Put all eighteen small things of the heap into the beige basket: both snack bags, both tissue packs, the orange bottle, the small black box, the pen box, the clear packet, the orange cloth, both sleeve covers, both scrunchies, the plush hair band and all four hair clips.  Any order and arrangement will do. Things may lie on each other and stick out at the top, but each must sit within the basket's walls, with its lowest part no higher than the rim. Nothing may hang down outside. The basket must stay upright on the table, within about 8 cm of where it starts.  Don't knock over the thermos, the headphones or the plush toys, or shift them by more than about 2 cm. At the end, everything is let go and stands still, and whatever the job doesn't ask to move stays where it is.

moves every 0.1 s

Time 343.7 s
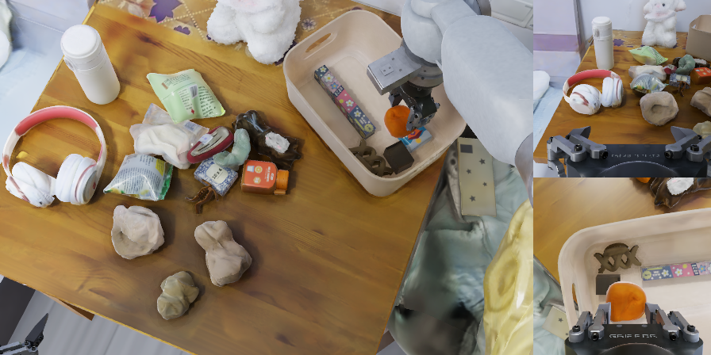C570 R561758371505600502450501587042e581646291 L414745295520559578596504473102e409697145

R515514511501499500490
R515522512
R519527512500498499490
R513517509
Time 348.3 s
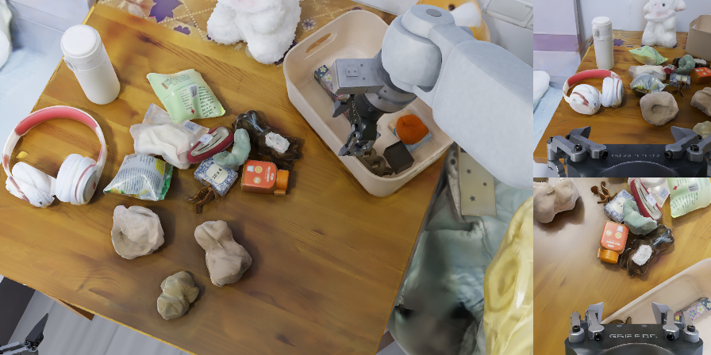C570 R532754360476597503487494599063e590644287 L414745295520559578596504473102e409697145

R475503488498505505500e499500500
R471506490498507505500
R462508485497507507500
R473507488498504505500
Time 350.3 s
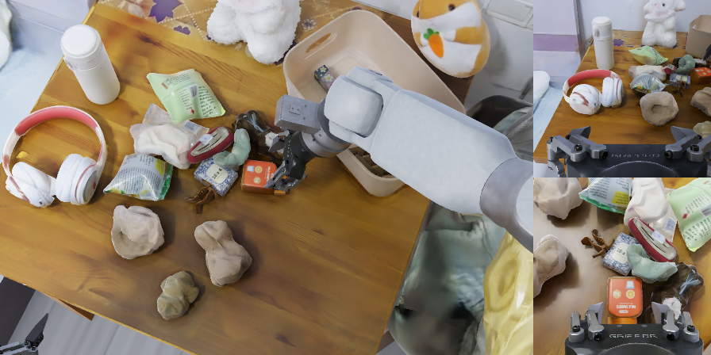C570 R505774354460592503508500600063e581657291 L414745295520559578596504473102e409697145

R498501499
R498501499
R498501499
R498501499
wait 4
R498506498
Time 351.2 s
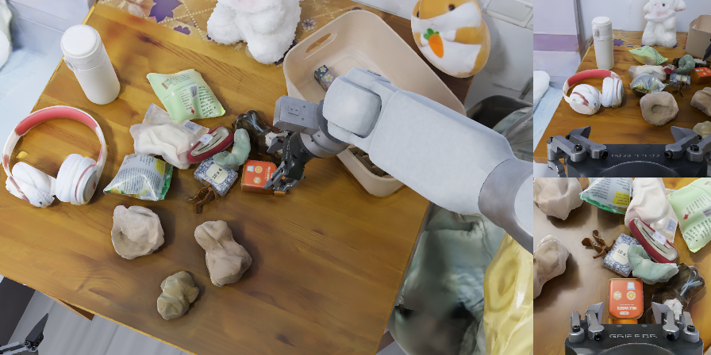C570 R504775354460592503508500600063e581657292 L414745295520559578596504473102e409697145

R495513497
R496511496
R496509498
R497509501
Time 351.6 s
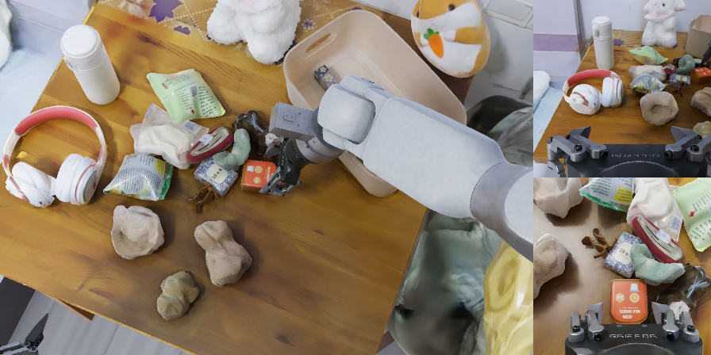C570 R503779353460592503508500600063e579660292 L414745295520559578596504473102e409697145

R496510500
R497509500e490501503
R497507501e490499503
R498507501
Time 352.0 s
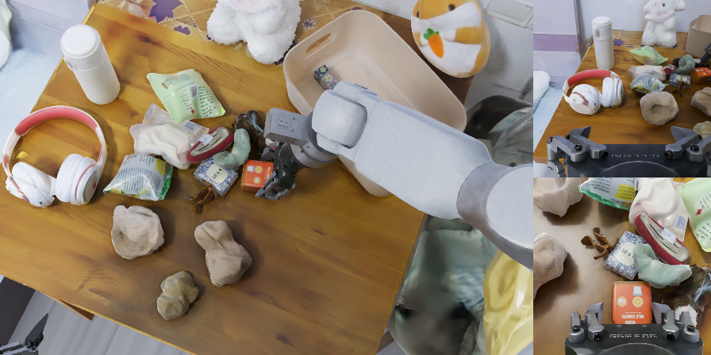C570 R501782352460592503508500600063e576661293 L414745295520559578596504473102e409697145

R498506502
R498507501
R499504500500500500460
R500502500500500500460
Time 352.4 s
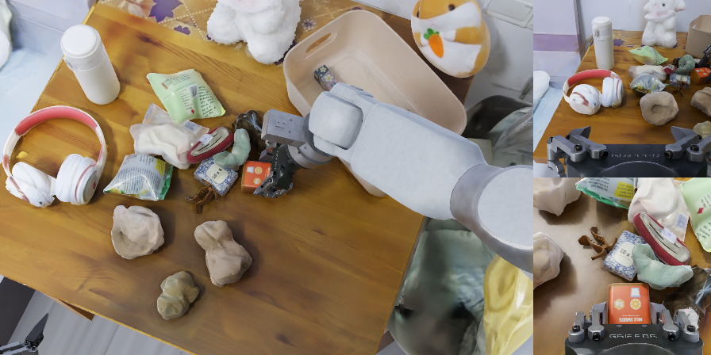C570 R500784353460592503508500600053e575663293 L414745295520559578596504473102e409697145

R500500500500500500460
R500500500500500500460
R500500500500500500460
R500500500500500500460
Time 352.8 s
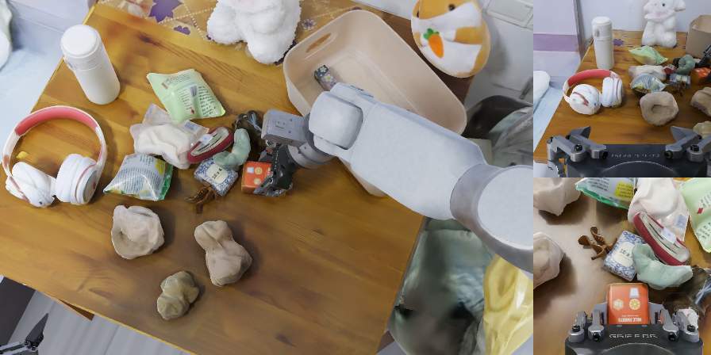C570 R500784353460592503508500600051e575663293 L414745295520559578596504473102e409697145

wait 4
R500485500
R500470500
R502451505501503499490
R504442508502506498490
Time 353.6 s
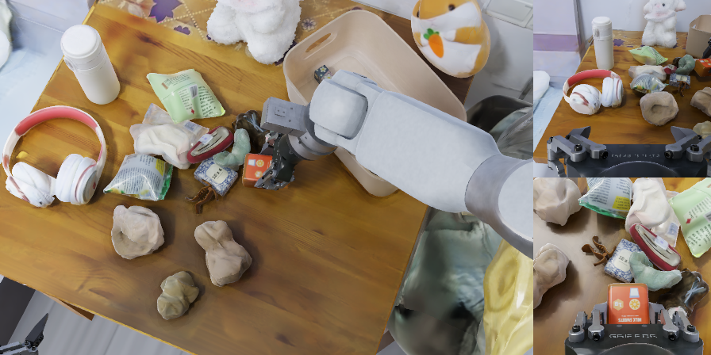C570 R501775353462592504510500599051e577656293 L414745295520559578596504473102e409697145

R509440515503510498490
R514444521504512497490
R523455531504514496490e504464494
R527462538505515496490e497469496
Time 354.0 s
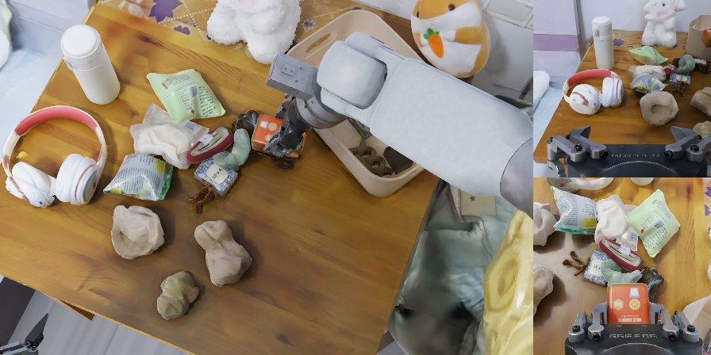C570 R506754360466593513527496596051e582642290 L414745295520559578596504473102e409697145

R531477538505514495490
R526487534505512497490
R523493530504511498490
R515495520502507499490e492491501
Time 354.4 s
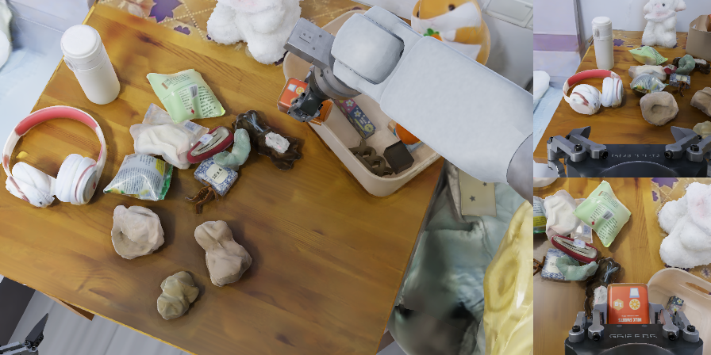C570 R517748374475594524544488589051e581638290 L414745295520559578596504473102e409697145

R516496522503508500490e490490501
R521498528505509498490
R526499532505511498490
R517500521503508499490
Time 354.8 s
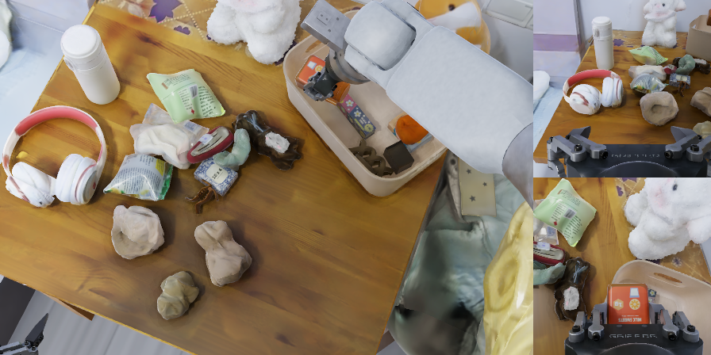C570 R524748383480593532554483583051e579637290 L414745295520559578596504473102e409697145

R515503520503507500490e491502503
R517504525504509500490e489504504
R526505531505510498490
R517503522503507499490
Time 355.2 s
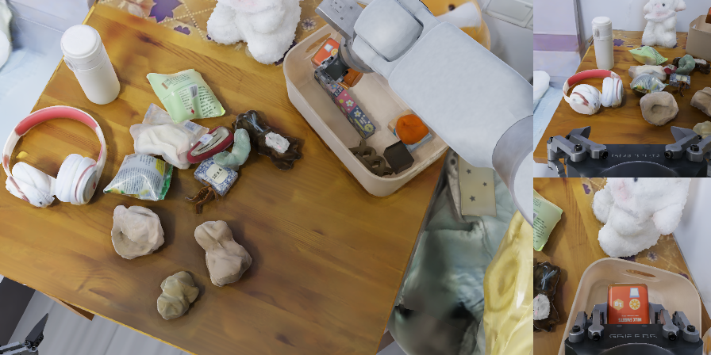C570 R531750392484591538563479575051e576639292 L414745295520559578596504473102e409697145

R515509520503507500490
R516514523505508500490
R520518526505510500490
R512511517503506500490e490512504
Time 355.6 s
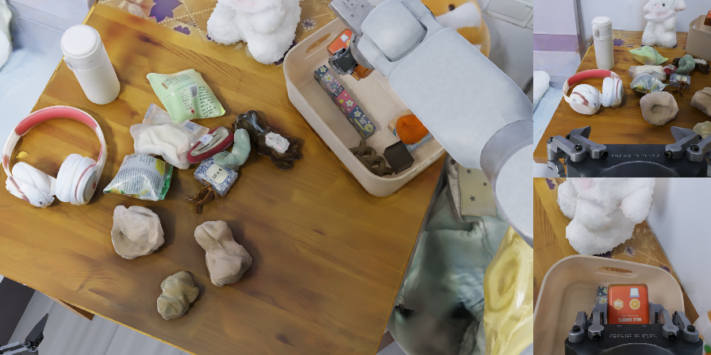C570 R538756401490589545572475565051e574648293 L414745295520559578596504473102e409697145

R508515514503505500490e489513504
R510523515505507500490
R512531514504508500490
R507523508502505501490
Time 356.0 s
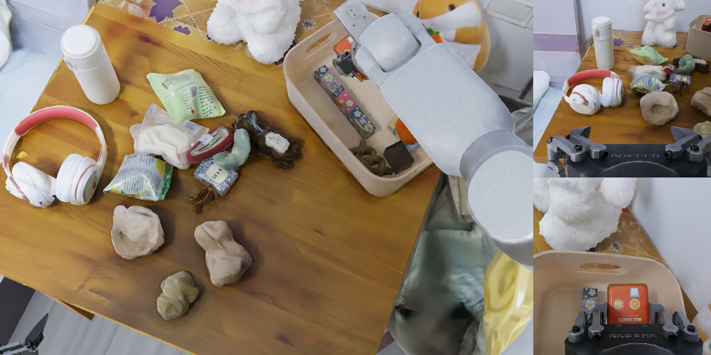C570 R542766406494587550577472557051e570656294 L414745295520559578596504473102e409697145

R502516507502502501490
R502515505
R501517502501501500490
R500514501
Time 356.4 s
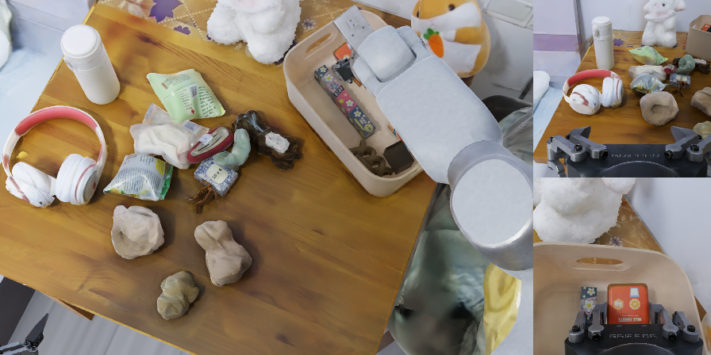C570 R542772407494586551578472556051e568662295 L414745295520559578596504473102e409697145

R500510502
R500507502
R501506502
R501506502e493503501
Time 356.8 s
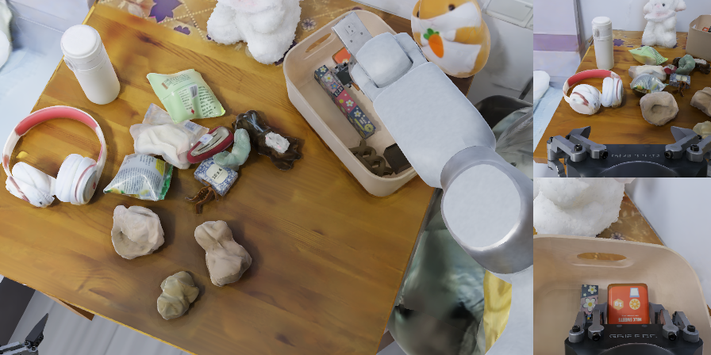C570 R542776407494586551579472555051e567666295 L414745295520559578596504473102e409697145

R501506502501501500490e493503501
R501506502
R501503501
hold
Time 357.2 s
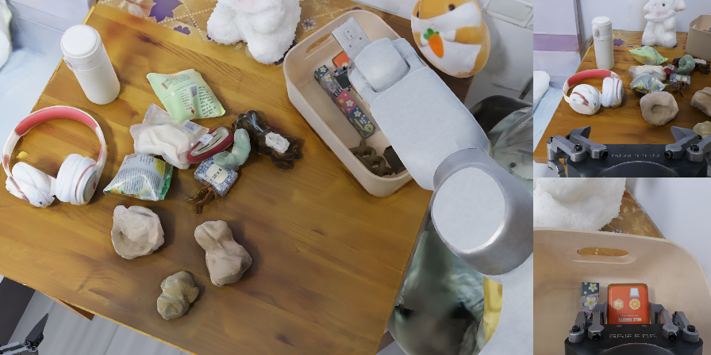C570 R542779407495585552579472555051e565667295 L414745295520559578596504473102e409697145

R500498502
R500498502
R500498502
hold
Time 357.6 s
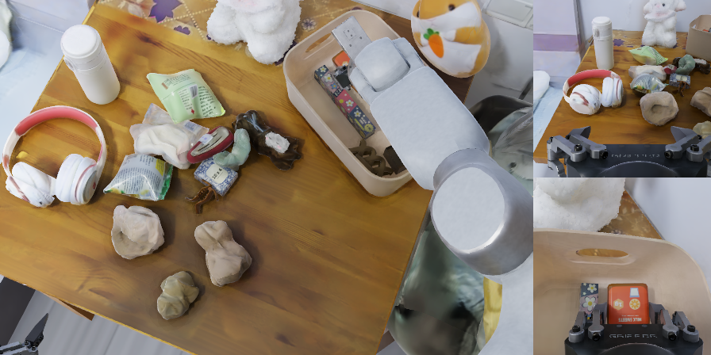C570 R542778408495585552579472554051e565667295 L414745295520559578596504473102e409697145

hold
R500499500500500500516
R500499500500500500516
R500500500500500500514
